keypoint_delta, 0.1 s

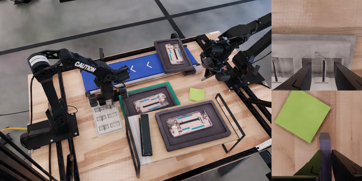R 355 798 688, -24 97 -7, -32 -1 95, 9. L -129 872 565, 0 100 -1, 95 0 31, 23. Camera 894, 0 80 60, 100 0 0

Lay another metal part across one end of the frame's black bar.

R500500500497500509503501491 L500500500479500493522500507
